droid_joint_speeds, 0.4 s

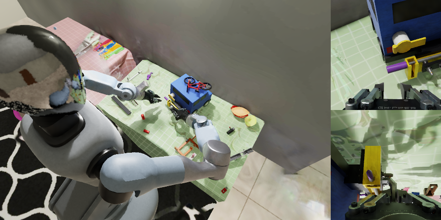R joints 5 61 -81 60 -115 -20 35, 532 41 63, 14 88 -45, -99 15 -1, 11. L joints 14 -39 52 -103 -76 23 -35, 537 145 73, 66 -20 -73, -41 -91 -11, 27. Camera -15 -393 1122, 41 36 -84, 67 -75 0

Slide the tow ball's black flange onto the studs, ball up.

[0.00, 0.01, 0.00, -0.03, 0.01, -0.01, 0.02, 1.00, 0.00, 0.00, 0.00, 0.00, 0.00, 0.00, 0.00, 0.74]
